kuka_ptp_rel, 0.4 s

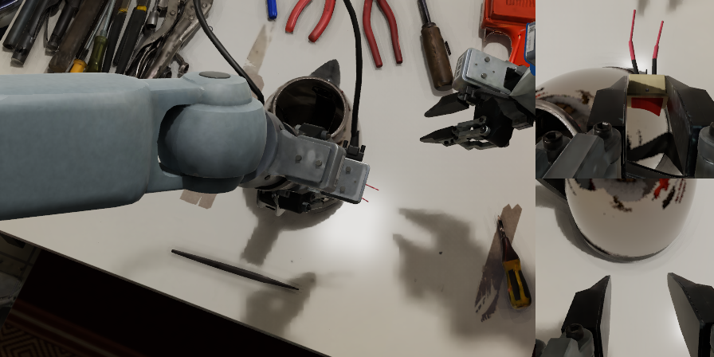R joints 29 52 -66 59 42 -14 -74, 610 -132 187, 1 59 -81, 100 -1 0, 32. L joints -61 -67 102 -100 -73 26 22, 516 -38 188, 27 -39 -88, -94 6 -32, 20. Camera 157 -35 1103, 35 8 -93, 22 -98 0

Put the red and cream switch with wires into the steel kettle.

R: GRIP(32.2)
L: PTP_REL {A1 -2.48, A2 -11.29, A3 5.11, A4 20.58, A5 21.89, A6 -25.29, A7 27.83}
L: GRIP(0.0)
